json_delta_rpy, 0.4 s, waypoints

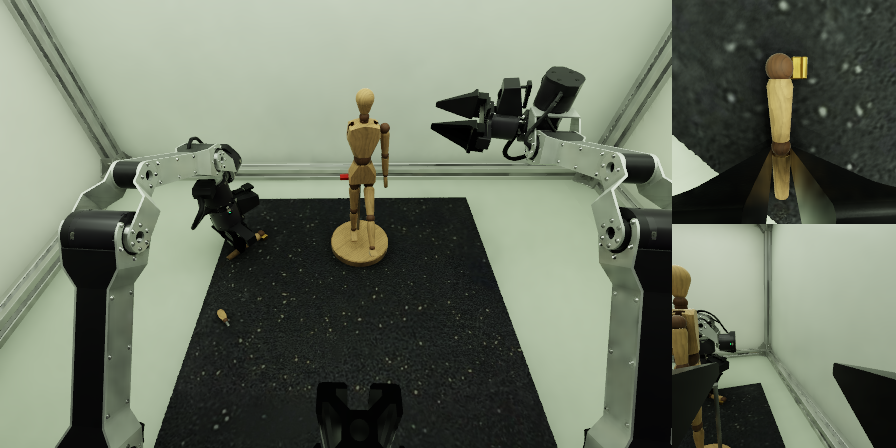R 562 -166 275, 27 96 0, 96 -27 0, 88. L 449 259 14, 0 -5 -100, -65 -76 4, 13. Camera -44 9 591, 70 4 -71, 3 -100 -3

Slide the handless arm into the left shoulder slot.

{"right": {"position": {"x": -7.3, "y": 8.3, "z": 5.1}, "rotation": {"roll": -1.3, "pitch": 0.3, "yaw": -0.5}, "grip": 0.99}, "left": {"position": {"x": 0.5, "y": -0.2, "z": 12.9}, "rotation": {"roll": 0.0, "pitch": 0.1, "yaw": 0.0}, "grip": 0.05}}
